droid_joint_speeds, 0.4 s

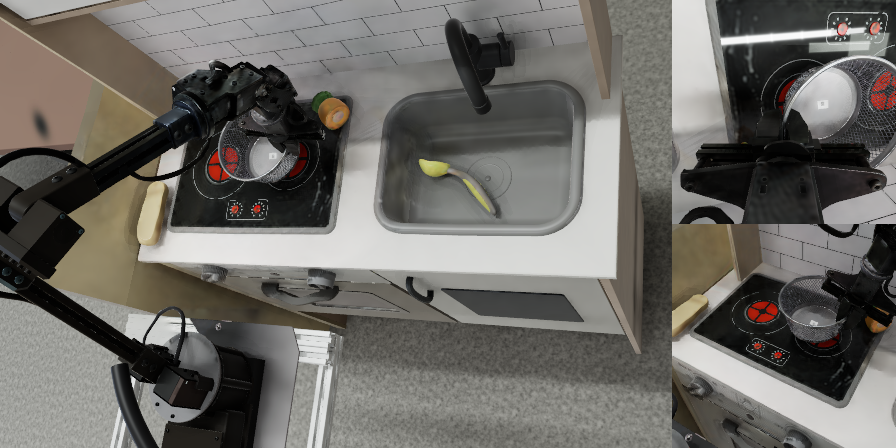R joints -22 15 21 19 60 -31, 299 -74 62, 2 26 -96, 4 96 26, 4. Camera -17 -503 700, 27 46 -84, 11 -89 -45

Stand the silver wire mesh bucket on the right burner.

[-0.01, 0.07, 0.00, 0.01, -0.06, -0.04, 1.00]
